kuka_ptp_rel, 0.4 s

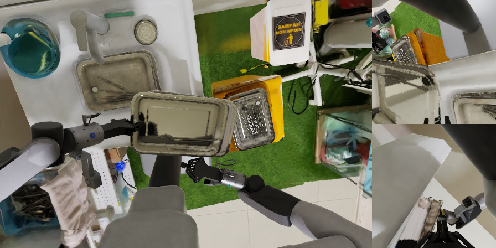R joints 27 82 -115 -117 -102 48 -37, 132 -95 88, 41 91 0, -65 29 70, 0. L joints -108 44 127 -110 16 -38 -24, 305 33 106, -14 -53 -84, 17 82 -55, 27. Camera 508 -149 747, -33 4 -94, -10 -99 -1

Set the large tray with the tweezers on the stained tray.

L: PTP_REL {A1 0.04, A2 0.15, A3 -0.21, A4 -0.13, A5 0.12, A6 0.06, A7 -0.13}
L: GRIP(0.0)
